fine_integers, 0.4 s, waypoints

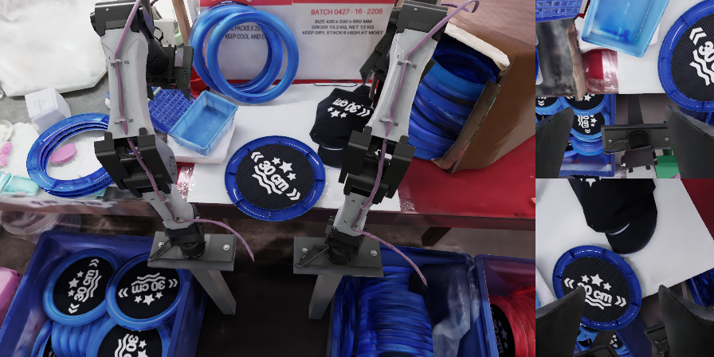R 295 -264 312, 50 -8 -86, -54 -81 -24, 69. L 271 231 311, 43 -2 -90, -3 -100 1, 87. Camera -313 -55 872, 53 6 -84, 5 -100 -4
29495,-26373,31194,-28001,9334,-7868,6926,27071,23096,31131,30469,-348,6965,8700

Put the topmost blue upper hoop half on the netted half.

31545,-29096,30826,-23956,16250,-7718,6900,27071,23096,31132,30469,-348,6965,8700
